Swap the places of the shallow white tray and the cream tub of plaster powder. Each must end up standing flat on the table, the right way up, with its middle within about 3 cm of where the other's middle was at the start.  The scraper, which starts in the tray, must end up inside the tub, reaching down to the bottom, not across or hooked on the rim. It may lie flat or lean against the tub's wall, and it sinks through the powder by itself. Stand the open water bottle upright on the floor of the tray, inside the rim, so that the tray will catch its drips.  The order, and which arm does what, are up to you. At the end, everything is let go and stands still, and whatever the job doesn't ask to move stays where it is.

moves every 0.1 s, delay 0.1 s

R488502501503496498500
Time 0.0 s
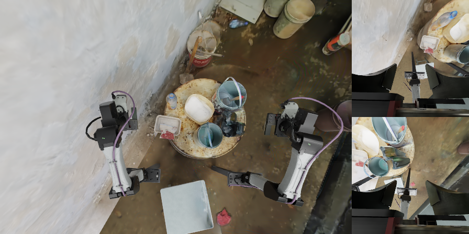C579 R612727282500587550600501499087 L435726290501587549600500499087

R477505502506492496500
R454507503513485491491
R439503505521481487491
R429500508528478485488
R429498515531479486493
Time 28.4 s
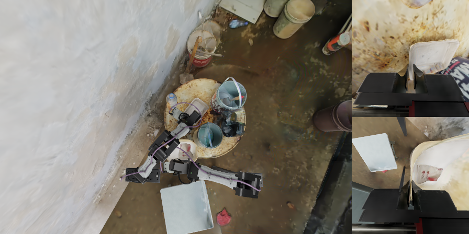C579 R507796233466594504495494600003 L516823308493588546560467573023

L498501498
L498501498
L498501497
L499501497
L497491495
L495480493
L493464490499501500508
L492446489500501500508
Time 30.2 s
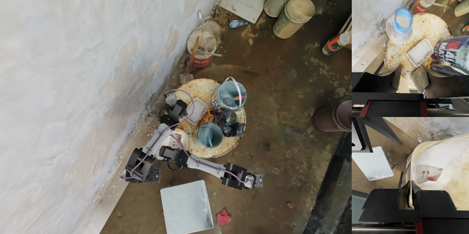C579 R490796253461592509504492600003 L499781317511579561594473518056

R496509552496506493498 L496438532523548504500
R498511549495506492498 L497438533524548503500
R502520540495505492498 L498440533526549502505
R506528532495504492498 L499443533526549502505
R512537517494502491498 L499453530524548503500
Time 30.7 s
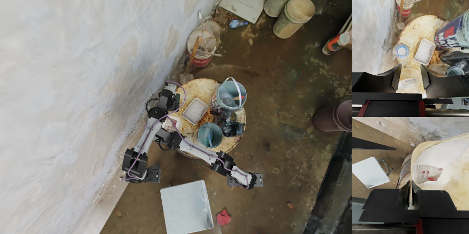C579 R480794276460591515515490598003 L492769328535571561593483467059

R513541508494500491498 L500463528522546504500
R513540502495499493498 L502476518516539504500
R511537500496499494498 L503481510512533503500
R510528500496499496498 L506482502509523500500
R510525501497499496498 L506482500507516498500
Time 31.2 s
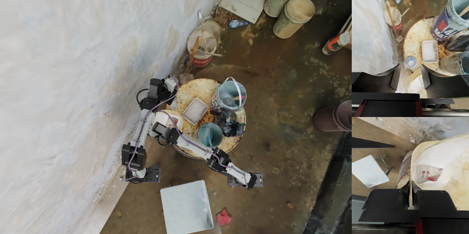C579 R481802279465593513516492598003 L489762338554564554572497431060

R510525500497499496498 L506483499505511496500
R511525500496499496498 L505482500504508496500
R511525500496500496498 L504482502504506495500
R511524500496500496498 L503482503504505495500
R510522500497500496498 L503485502504504496500
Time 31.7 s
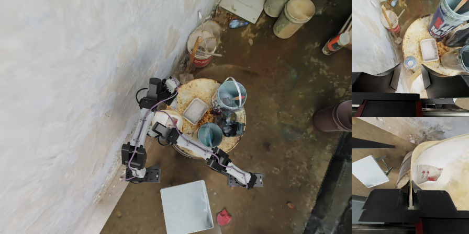C579 R481803279465593513516493598003 L490761337559563551566499425060

R508515500498500497498 L504489501503503497500
R503505500 L504492500502502498500
R499498500 L503493501
R499498500 L501494501
R499498500 L500496501
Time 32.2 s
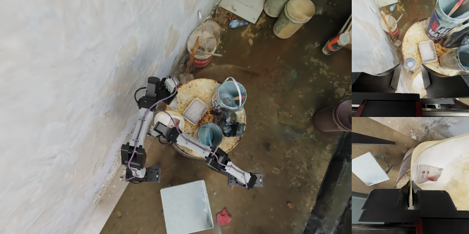C579 R484809279468594510516494599003 L491758338562560550563498423060

R499498500 L500497501
R499498500 L500497501
R499498500 L500497501
R499498500 L500497500
R499498500 L500497500
R499498500 L500498501
R499498500 L500497501
L500497501
L500498500
L500498500
R499498500500500500538 L500498500
R499498500500500500538
R500499499500500500526
R502499498
